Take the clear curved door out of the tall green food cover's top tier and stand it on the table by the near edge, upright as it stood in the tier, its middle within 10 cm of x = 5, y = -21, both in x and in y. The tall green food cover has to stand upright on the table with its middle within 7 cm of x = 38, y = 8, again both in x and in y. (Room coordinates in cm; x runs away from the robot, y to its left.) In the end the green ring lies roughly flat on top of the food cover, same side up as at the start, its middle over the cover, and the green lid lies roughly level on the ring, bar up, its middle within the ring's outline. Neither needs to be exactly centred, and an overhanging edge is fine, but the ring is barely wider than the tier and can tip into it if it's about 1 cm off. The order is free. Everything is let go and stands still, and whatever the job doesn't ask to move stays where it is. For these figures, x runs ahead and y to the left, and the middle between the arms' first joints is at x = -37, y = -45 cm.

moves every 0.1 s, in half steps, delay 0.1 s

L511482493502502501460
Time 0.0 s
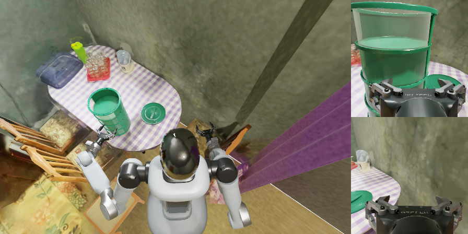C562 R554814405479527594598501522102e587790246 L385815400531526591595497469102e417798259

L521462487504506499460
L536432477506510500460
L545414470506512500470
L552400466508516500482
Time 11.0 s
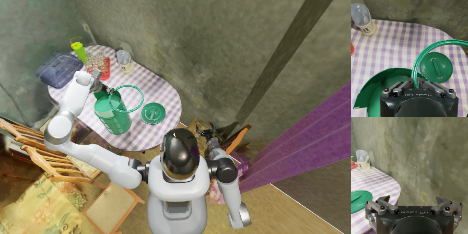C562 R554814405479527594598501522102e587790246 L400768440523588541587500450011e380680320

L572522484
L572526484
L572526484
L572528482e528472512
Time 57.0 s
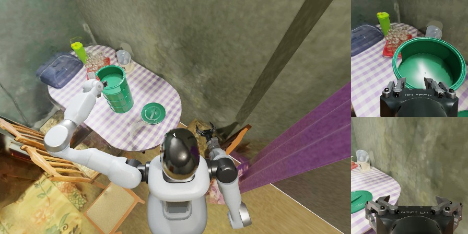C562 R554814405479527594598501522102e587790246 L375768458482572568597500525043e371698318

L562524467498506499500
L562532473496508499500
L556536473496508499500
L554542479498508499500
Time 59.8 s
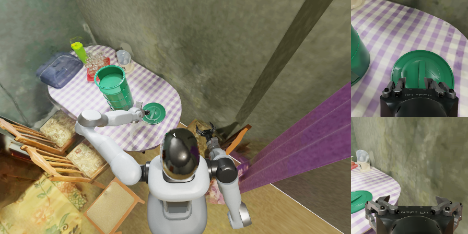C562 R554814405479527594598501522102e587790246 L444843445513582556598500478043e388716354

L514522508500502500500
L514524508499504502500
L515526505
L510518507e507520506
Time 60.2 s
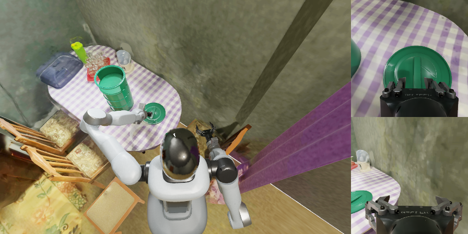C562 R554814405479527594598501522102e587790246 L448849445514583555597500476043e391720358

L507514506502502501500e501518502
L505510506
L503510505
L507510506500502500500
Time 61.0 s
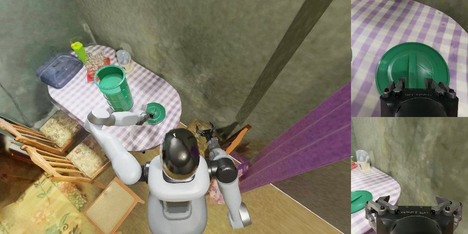C562 R554814405479527594598501522102e587790246 L452855445515583554596500473043e394724360

L498496508
L498496508
L498498506
L499498504
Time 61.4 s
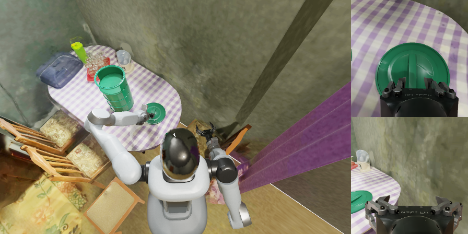C562 R554814405479527594598501522102e587790246 L452854446515583554596500474043e394724361

hold
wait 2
L500506506502502499500
L498512512506502500500
L499534523509500498500
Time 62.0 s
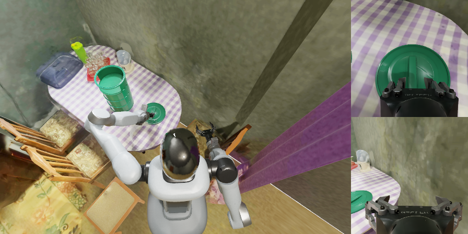C562 R554814405479527594598501522102e587790246 L452855447516581556596500473043e395725361

L500550534512500495500
L498554533507498498500
L498548529
L505528525e515534507
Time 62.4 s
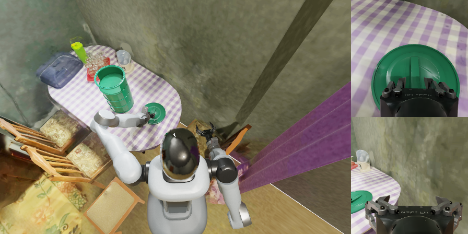C562 R554814405479527594598501522102e587790246 L452864453517578560596500473043e398733363

L497520516e504526499
L496510505
hold
L502500499500502500460
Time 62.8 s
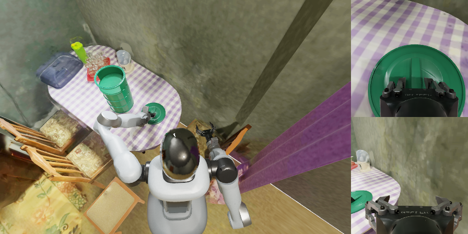C562 R554814405479527594598501522102e587790246 L452867456516578561596501474043e401737364

L502502499500502500460
L501502498500500500469
L499502498500500500478
L501502498500500500478
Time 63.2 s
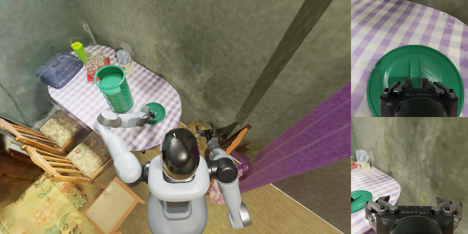C562 R554814405479527594598501522102e587790246 L453867456516577561596501473023e400737364

L501502498500500500478
L501498498
L501494498
L499478498
L498464501
L499440504
L502426501
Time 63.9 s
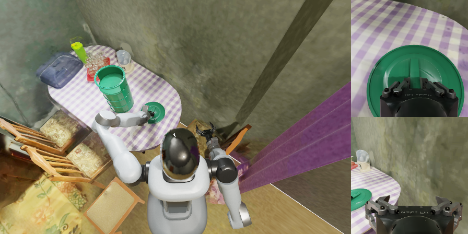C562 R554814405479527594598501522102e587790246 L452862456516578561596501473023e398734363

L504432501
L507450498e475484480
L505474497e482498484
L503488503
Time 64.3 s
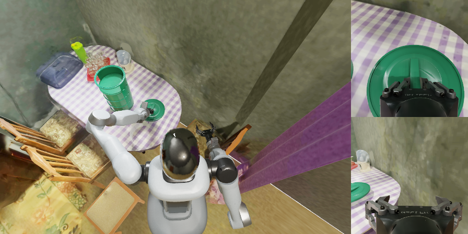C562 R554814405479527594598501522102e587790246 L452851456516578561596501473023e394728360

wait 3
L502494501
L501490502
L498466506500492500490
L497440511501486498490
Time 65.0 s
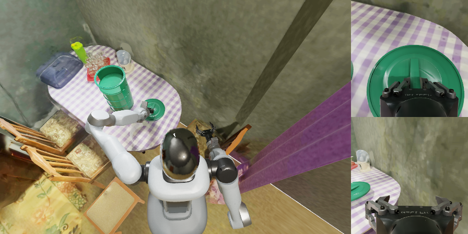C562 R554814405479527594598501522102e587790246 L452849455515578561597501475023e393727359

L504408516502484499490
L497390516502482501490
L501380519501486498490e475474474
L499380518501488498490e473482471
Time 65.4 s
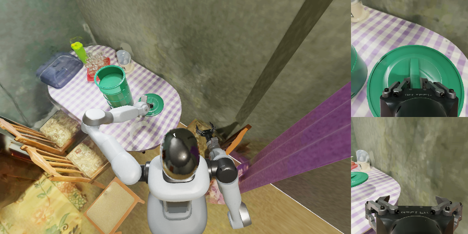C562 R554814405479527594598501522102e587790246 L450831458507578562599501487023e390720357

L494380519502488499490
L499378518502490499490
L494378519502490499490
L492380520502490499490e493476488
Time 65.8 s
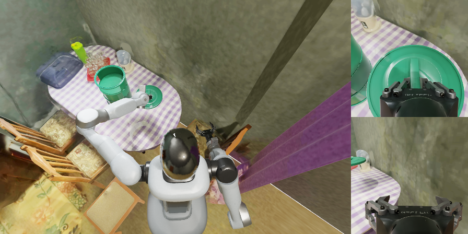C562 R554814405479527594598501522102e587790246 L449806462502578563600501496023e387714353

L483380522502486501490e497480491
L476382524502484499490
L462386530502480499490
L445394531502476501490
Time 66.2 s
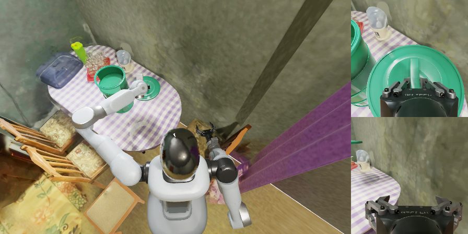C562 R554814405479527594598501522102e587790246 L445783465496578563600500506023e387708351

L436414531502476501490
L435434528502476499490
L432458525500476500490
L432468525502476501490
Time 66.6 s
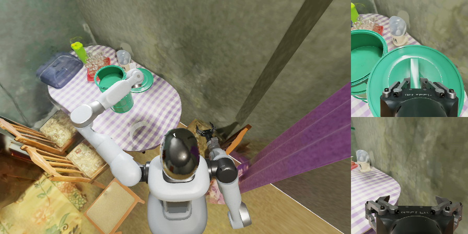C562 R554814405479527594598501522102e587790246 L432768470485578561597500523023e388703351

L432472524502476501490
L431482521500476500490
L429490522500476500490e503516509
L425496519500476500490e503520509
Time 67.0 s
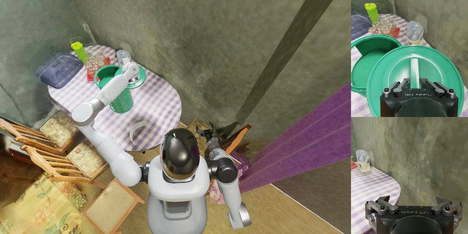C562 R554814405479527594598501522102e587790246 L418764475475577558592501539023e390702352

L428502518501478498490
L427502520502476499490
L426506517500476500490
L428508516500478500490
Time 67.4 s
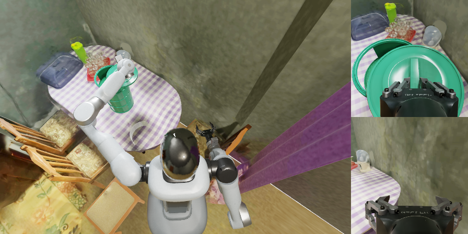C562 R554814405479527594598501522102e587790246 L404764479466577553584500554023e391705355

L424508517500476500490
L429508514500478500490
L453504509500486500490e509516513
L460504507500488500490e507518511
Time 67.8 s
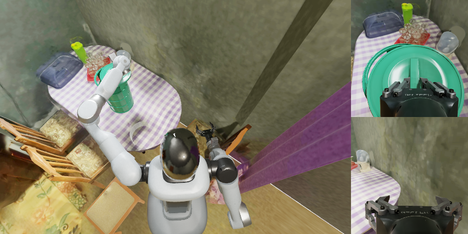C562 R554814405479527594598501522102e587790246 L390766481459577548576500565023e394707358

L468504509500488500490
L466502509500488500490
L470500508500492500490
L474500505500492500490
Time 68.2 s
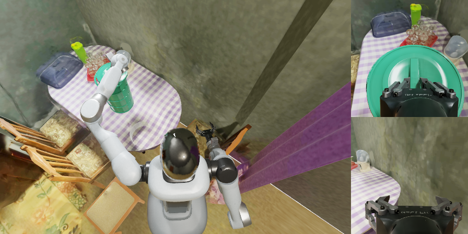C562 R554814405479527594598501522102e587790246 L384767483455578544571501570023e396709360

L480500504502494501490
L484502504502494501490
L482502503
L482502503500496500490
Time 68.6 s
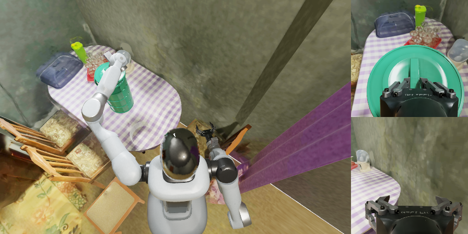C562 R554814405479527594598501522102e587790246 L381767484453577543568500573023e397709361

L482500503500494500490
L491502502
L496502501
hold
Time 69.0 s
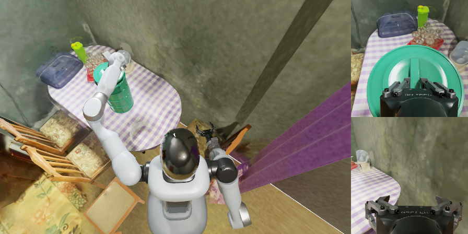C562 R554814405479527594598501522102e587790246 L378767484453577542566500575023e398710362

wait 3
L498502499
L498504499
L501510498
L501516498
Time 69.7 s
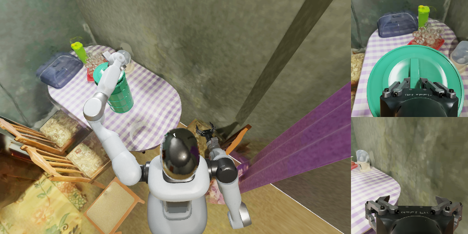C562 R554814405479527594598501522102e587790246 L378768484452577542566500575023e398710362

L501518498
L498510499
L500508500
L500512500
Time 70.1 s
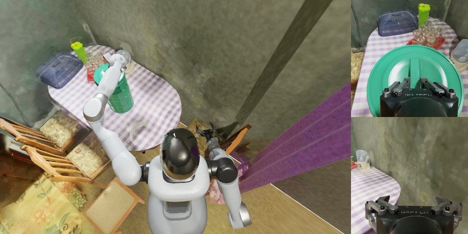C562 R554814405479527594598501522102e587790246 L378770484452577542566500575023e398711362

L500514500
L498508499
hold
L498498499500500500522
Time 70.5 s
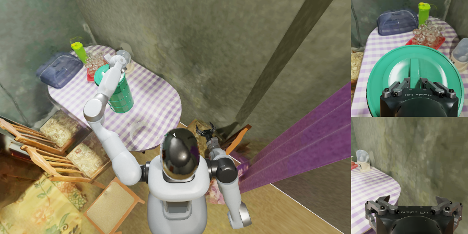C562 R554814405479527594598501522102e587790246 L378772484452577542566500575023e398712362

L500498500500502500522
L500498500500500500518
L500500500500500500505
hold
